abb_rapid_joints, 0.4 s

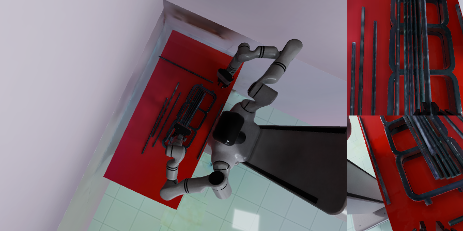R joints -16 54 -94 -120 -84 -76 128, 124 -295 104, -3 36 -93, 91 -38 -18, 24. L joints -45 -86 110 115 103 100 -158, 231 113 128, -5 -23 -97, -100 9 3, 10. Camera 302 68 1326, 2 -4 -100, -91 -42 0
T_ROB_R: MoveAbsJ [-16.5,53.8,-93.9,-120.0,-83.6,-76.4,127.5], vmax, fine, tool0;
T_ROB_R: g_MoveTo 24.0;
T_ROB_L: MoveAbsJ [-44.8,-85.6,110.4,115.2,102.6,100.0,-158.3], vmax, fine, tool0;
T_ROB_L: g_MoveTo 10.5;

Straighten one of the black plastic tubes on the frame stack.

T_ROB_R: MoveAbsJ [-25.6,56.3,-91.3,-118.2,-81.4,-75.1,110.3], vmax, fine, tool0;
T_ROB_R: g_MoveTo 24.8;
T_ROB_L: MoveAbsJ [-44.2,-88.3,113.5,117.7,105.9,99.2,-161.6], vmax, fine, tool0;
T_ROB_L: g_MoveTo 0.0;
